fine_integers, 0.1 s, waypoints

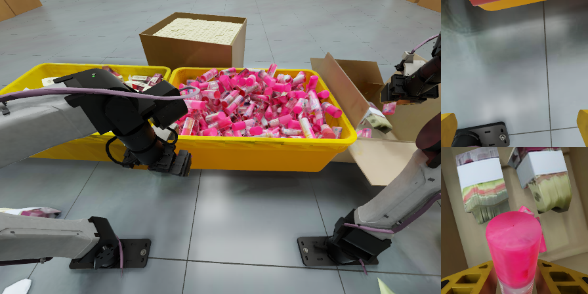R 382 -545 227, 41 -20 -89, -29 -95 8, 29. L 162 158 183, 16 -3 -99, -18 -98 0, 94. Camera -87 13 566, 64 -1 -77, -1 -100 0
38179,-54480,22719,28938,-3961,6719,2854,16213,15763,18310,31013,-2766,2616,9377

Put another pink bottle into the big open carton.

39059,-57609,16127,29207,-4651,6663,2154,16253,15690,18382,31034,-2715,2607,9416
